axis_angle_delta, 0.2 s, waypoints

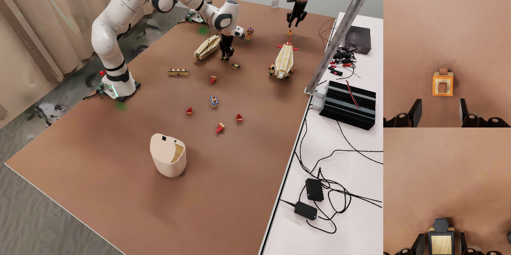R 408 55 17, 1 0 -100, 83 -56 1, 47. L 719 563 81, 0 0 -100, 79 62 0, 50. Camera 861 -1146 848, -33 52 -78, 87 50 -3

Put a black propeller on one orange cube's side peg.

right position: -0.1 -0.2 -0.1; rotation: 0.29 0.68 -0.67 0.7; gripper: 0.7
left position: -0.5 0.6 -0.6; rotation: 0.00 -0.02 -1.00 0.8; gripper: 5.0
